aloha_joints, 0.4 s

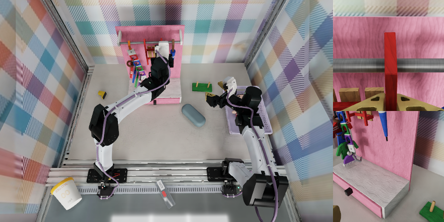R joints -5 56 44 -2 -45 -10, 324 -218 301, 76 63 -18, 64 -77 0, 81. L joints -41 112 98 19 -42 3, 505 18 379, 100 3 5, 2 -100 2, 7. Camera -161 1 954, 50 0 -87, -1 -100 -1
[-0.710, 1.957, 1.712, 0.328, -0.739, 0.052, 0.07, -0.083, 0.986, 0.776, -0.037, -0.779, -0.172, 0.87]

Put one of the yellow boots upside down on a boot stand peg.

[-0.711, 1.959, 1.711, 0.319, -0.741, 0.053, 0.23, -0.083, 0.986, 0.776, -0.037, -0.779, -0.172, 0.88]
